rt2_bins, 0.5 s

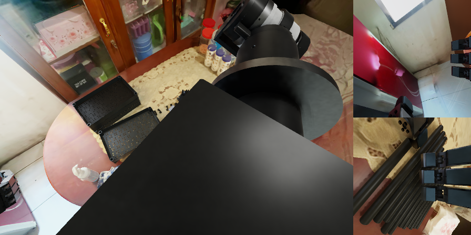R 301 -507 24, -6 -26 -96, 22 94 -27, 16, tips -113 -72 125, -92 -91 122, -68 -107 122, -46 -126 115. L 606 417 182, 78 53 -33, 52 -84 -14, 114, tips -111 41 144, -162 175 129, -136 197 129, -109 215 122. Base. Head -52 62. Camera 19 -49 900, 29 -37 -89, -79 -62 0

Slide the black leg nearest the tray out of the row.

0 110 137 128 127 128 128 221 128 128 128 128 128 128 128 128 128 128 128 128 128 128 128 128 128 128 0 128 128 128 128 128 128 128 128 128 128 128 128 128 128 128 128 128
